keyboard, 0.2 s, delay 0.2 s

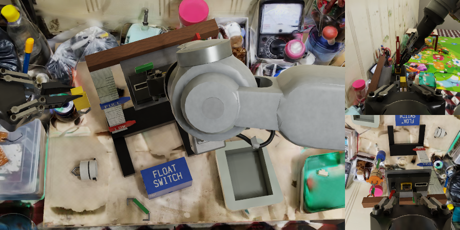R -10 712 345, -18 85 49, -95 -3 -30, 29. L -154 672 295, 86 42 29, 32 0 -95, 12. Camera 1148, 0 93 36, 100 0 0

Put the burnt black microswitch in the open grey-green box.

R> f6 w3 L> x12
